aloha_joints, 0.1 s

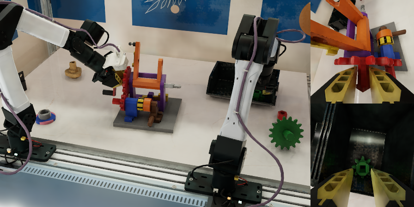R joints -10 119 83 -25 -8 -13, 491 -357 42, 49 7 -87, 11 -99 -1, 37. L joints -24 83 48 -14 28 61, 300 86 121, 34 -65 -68, -92 -7 -39, 22. Camera -816 -344 756, 82 23 -52, 27 -96 0
[-0.422, 1.448, 0.829, -0.249, 0.482, 1.067, 0.24, -0.169, 2.079, 1.449, -0.437, -0.143, -0.232, 0.40]

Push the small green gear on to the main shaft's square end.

[-0.422, 1.448, 0.829, -0.249, 0.482, 1.067, 0.00, -0.161, 2.096, 1.456, -0.420, -0.126, -0.226, 0.41]
